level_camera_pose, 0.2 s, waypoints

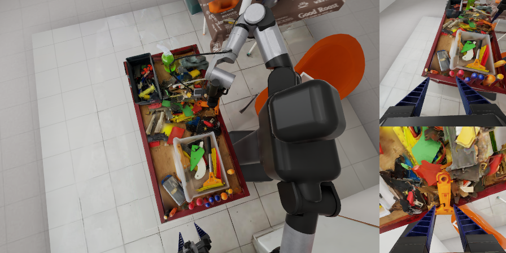R 131 976 390, -7 100 -4, 11 5 99, 47. L -2 840 -234, -37 66 65, 87 0 49, 70. Camera 1060, 1 97 25, 100 -1 0
R533744348493600496511505599047 L499710191463566565587500549070

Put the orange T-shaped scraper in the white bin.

R533748348493600496512504599046 L499710191463566565587500550071
